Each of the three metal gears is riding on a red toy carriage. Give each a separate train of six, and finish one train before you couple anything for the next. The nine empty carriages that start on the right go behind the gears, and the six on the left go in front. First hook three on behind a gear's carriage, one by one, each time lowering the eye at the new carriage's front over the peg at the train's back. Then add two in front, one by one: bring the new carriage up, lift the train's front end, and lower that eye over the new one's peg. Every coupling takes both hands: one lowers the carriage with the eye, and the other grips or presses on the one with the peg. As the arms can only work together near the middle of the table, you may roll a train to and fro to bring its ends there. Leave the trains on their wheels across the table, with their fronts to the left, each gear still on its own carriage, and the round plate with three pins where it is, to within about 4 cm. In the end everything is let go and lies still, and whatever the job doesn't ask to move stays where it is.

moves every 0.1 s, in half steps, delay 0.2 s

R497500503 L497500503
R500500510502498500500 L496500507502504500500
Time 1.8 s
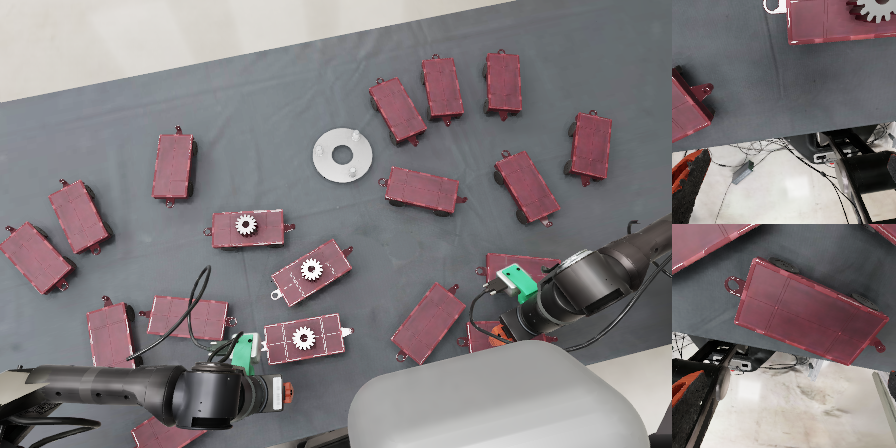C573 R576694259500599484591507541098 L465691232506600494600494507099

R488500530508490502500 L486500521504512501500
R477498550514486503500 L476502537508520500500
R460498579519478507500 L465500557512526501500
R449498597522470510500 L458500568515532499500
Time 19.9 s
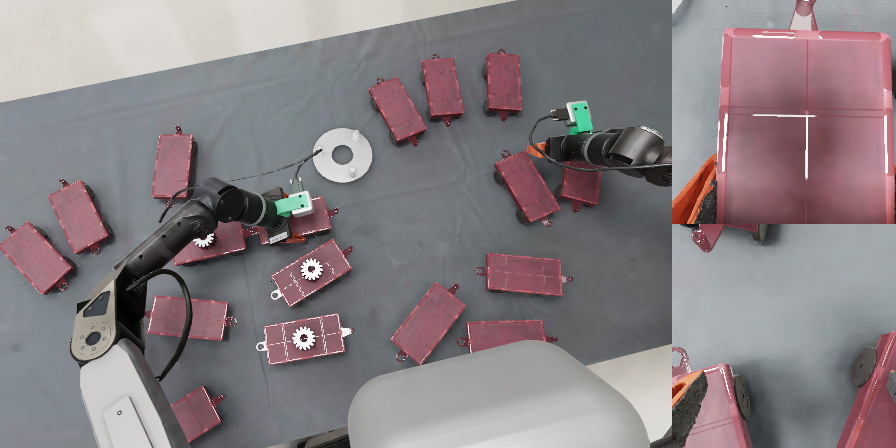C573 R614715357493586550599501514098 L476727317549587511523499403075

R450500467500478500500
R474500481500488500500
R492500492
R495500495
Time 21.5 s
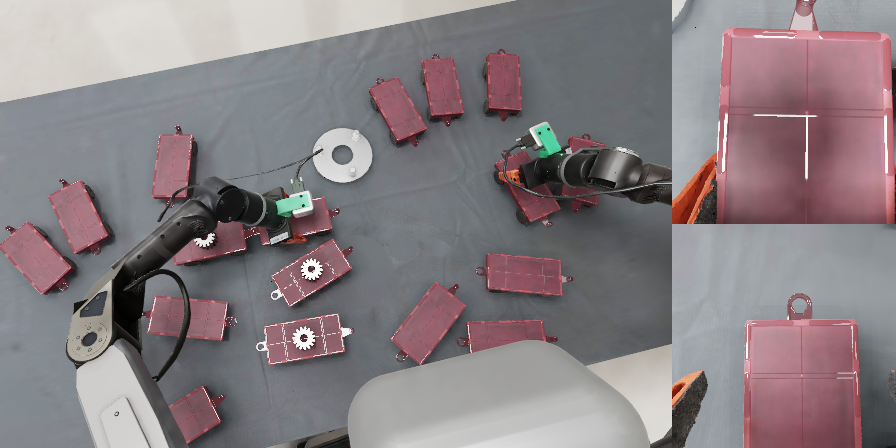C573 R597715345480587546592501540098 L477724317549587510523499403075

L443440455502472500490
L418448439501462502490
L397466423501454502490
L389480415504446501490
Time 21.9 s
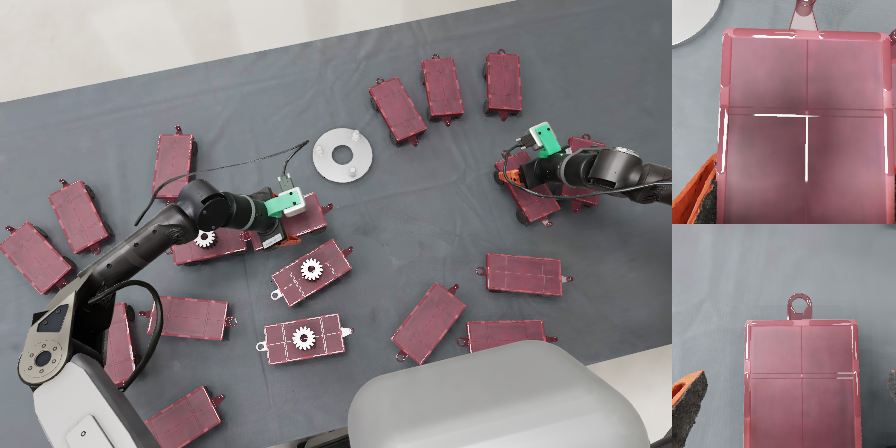C573 R597715345480587546592501540098 L472711311547587517537498407075

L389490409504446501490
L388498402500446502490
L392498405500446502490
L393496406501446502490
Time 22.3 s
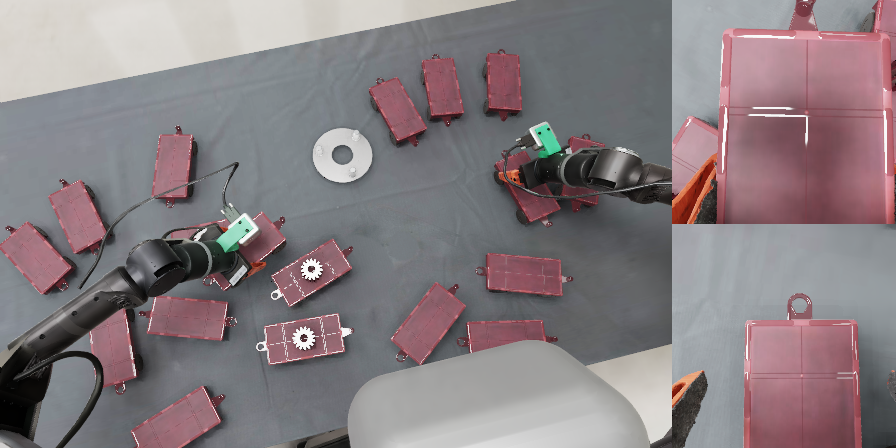C573 R597715345479587546592501540098 L453708295537587534569499428075

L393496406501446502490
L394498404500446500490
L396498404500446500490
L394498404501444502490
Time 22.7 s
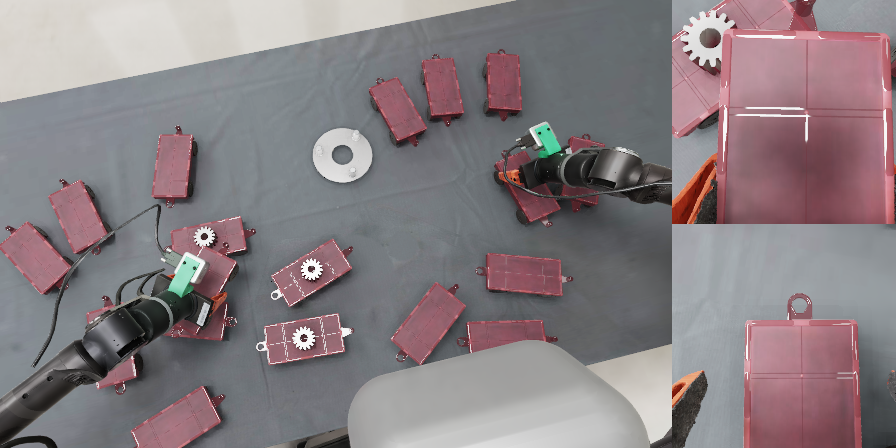C573 R597715345479587546592501540098 L433708277521587545592499460075

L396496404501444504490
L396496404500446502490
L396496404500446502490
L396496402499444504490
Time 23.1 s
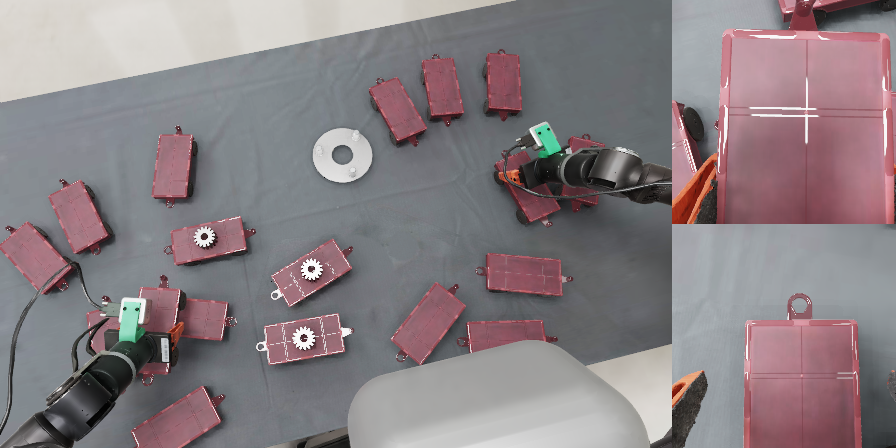C573 R597715345479587546592501540098 L413708259502587550600499499075

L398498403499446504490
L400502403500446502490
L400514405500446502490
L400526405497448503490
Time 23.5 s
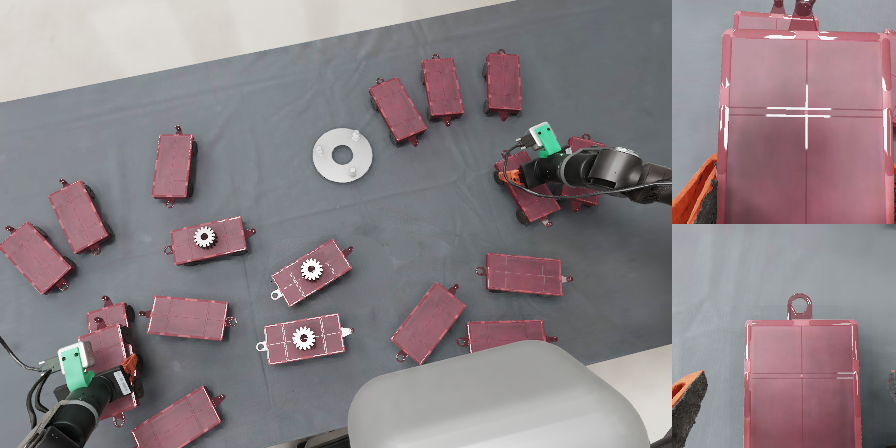C573 R597715345479587546592501540098 L394708241482587547593498538075

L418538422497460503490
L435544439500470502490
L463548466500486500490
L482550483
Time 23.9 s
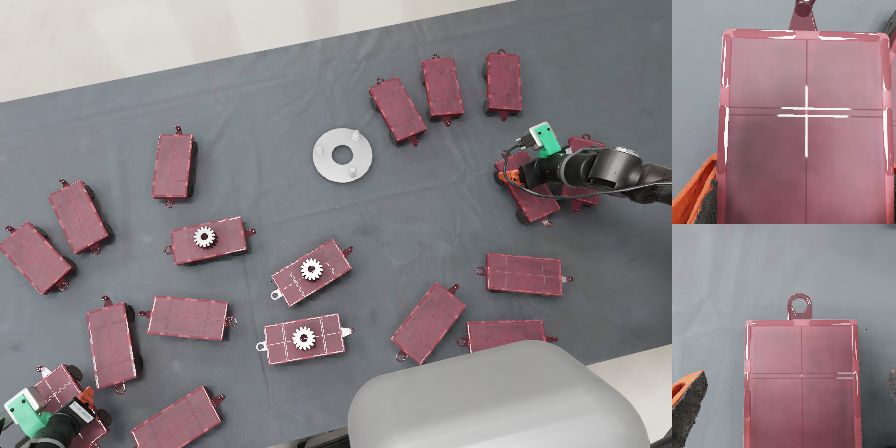C573 R597715345479587546592501540098 L376715224467587538574499567075

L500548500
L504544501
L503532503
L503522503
